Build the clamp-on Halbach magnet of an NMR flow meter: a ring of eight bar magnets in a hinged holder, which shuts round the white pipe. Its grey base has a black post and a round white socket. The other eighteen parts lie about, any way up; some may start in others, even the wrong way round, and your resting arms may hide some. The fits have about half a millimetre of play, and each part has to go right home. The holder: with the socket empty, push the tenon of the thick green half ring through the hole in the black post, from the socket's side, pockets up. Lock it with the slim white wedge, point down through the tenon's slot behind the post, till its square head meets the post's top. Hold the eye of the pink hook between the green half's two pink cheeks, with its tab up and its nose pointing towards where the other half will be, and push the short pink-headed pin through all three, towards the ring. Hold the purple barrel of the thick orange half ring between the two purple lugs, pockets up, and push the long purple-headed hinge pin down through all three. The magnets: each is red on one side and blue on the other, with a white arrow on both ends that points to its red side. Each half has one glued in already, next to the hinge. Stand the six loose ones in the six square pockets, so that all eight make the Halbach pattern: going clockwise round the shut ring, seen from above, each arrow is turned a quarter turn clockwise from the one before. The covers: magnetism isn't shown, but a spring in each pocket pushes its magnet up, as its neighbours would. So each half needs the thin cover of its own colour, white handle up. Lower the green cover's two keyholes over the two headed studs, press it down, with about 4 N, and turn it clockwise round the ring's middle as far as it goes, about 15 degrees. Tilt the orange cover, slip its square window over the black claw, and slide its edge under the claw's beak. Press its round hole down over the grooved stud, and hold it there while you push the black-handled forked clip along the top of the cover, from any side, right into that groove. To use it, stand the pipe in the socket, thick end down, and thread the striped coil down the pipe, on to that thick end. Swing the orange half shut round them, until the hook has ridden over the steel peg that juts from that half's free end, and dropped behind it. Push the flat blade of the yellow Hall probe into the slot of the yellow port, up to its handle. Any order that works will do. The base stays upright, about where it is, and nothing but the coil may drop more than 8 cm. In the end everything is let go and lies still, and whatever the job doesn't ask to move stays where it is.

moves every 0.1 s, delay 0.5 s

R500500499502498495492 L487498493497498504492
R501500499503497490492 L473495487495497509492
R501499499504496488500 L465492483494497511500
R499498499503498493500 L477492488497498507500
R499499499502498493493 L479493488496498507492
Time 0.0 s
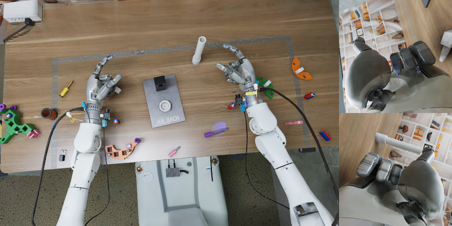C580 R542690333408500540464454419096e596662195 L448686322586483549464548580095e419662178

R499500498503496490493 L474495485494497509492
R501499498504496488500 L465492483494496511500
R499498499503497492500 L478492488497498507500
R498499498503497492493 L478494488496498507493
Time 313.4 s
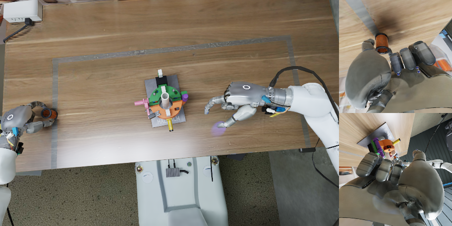C580 R530671275442569456566508425045e616641207 L372715286521597515447498585049e391637161

hold
hold
hold
hold
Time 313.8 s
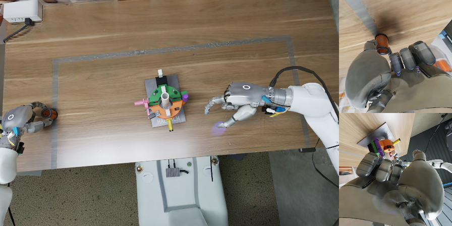C580 R530671275442569456566508425045e616641207 L372715287521597515447498585035e391637161

L505486501
L511472502500501499490
L523470504500504499490
L530478504499505500490
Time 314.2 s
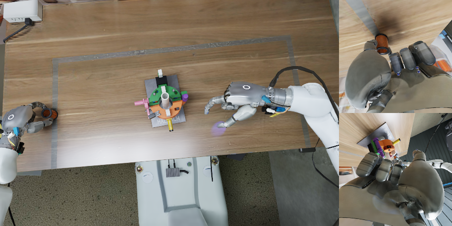C580 R530671275442569456566508425045e616641207 L372715286521597515447498584035e391637161

L535484503499505499490
L525489503499503499490
L525488503499503499490
L529486503499504499490
L536482505499505499490
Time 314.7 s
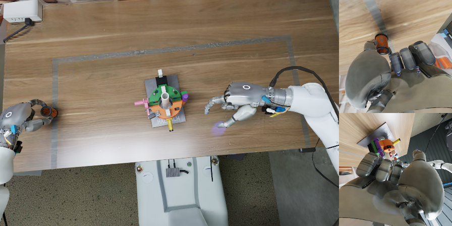C580 R530671275442569456566508425045e616641207 L378707287522597514448500586034e390634158

L525488503499504499490
L526487504499504499490
L529486504499504499490
L537483505499505499490
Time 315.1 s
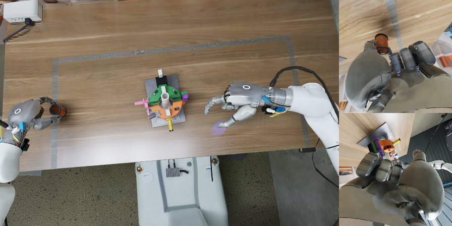C580 R530671275442569456566508425045e616641207 L390701288525596510453502588034e389633158

L526488503499503499490
L527488503499503499490
L530487503499504499490
L537484504499506499490
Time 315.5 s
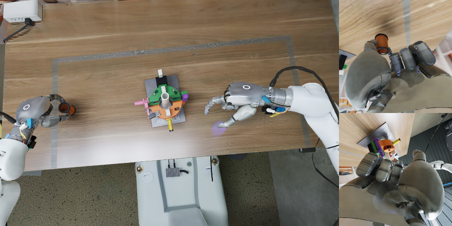C580 R530671275442569456566508425045e616641207 L399697289526596508457505590034e389632158

L526488504499504499490
L526488504499503499490
L530487503499504499490
L537484504499505499490
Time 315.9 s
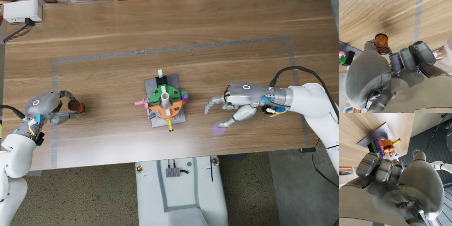C580 R530671275442569456566508425045e616641207 L412691290528596504462507592034e388632160

L526488503499504499490
L527488504499504499490
L531487504499504499490
L538483504499505498490
